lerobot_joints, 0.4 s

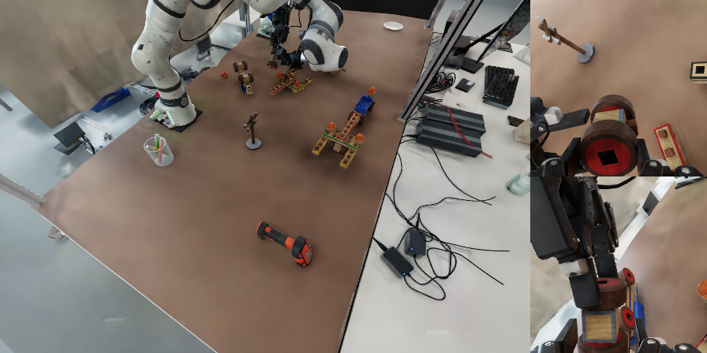R joints 29 38 -6 -89 44 69 -102, 355 -153 218, -89 29 -36, 46 59 -66, 54. L joints -34 20 -30 -122 1 179 69, 327 -123 236, 18 -63 -76, -74 43 -52, 52. Camera 821 -1087 765, -29 48 -83, 87 49 -2
{"right_j1.pos": 28.8, "right_j2.pos": 37.9, "right_j3.pos": -6.3, "right_j4.pos": -88.7, "right_j5.pos": 44.4, "right_j6.pos": 68.7, "right_j7.pos": -101.5, "right_grip.pos": 62, "left_j1.pos": -33.7, "left_j2.pos": 20.3, "left_j3.pos": -30.5, "left_j4.pos": -122.0, "left_j5.pos": 1.1, "left_j6.pos": 179.3, "left_j7.pos": 68.7, "left_grip.pos": 59}

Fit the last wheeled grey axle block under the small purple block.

{"right_j1.pos": 30.1, "right_j2.pos": 33.8, "right_j3.pos": -6.3, "right_j4.pos": -95.5, "right_j5.pos": 44.9, "right_j6.pos": 72.4, "right_j7.pos": -103.3, "right_grip.pos": 62, "left_j1.pos": -33.7, "left_j2.pos": 20.3, "left_j3.pos": -30.5, "left_j4.pos": -122.0, "left_j5.pos": 1.1, "left_j6.pos": 179.3, "left_j7.pos": 68.6, "left_grip.pos": 13}
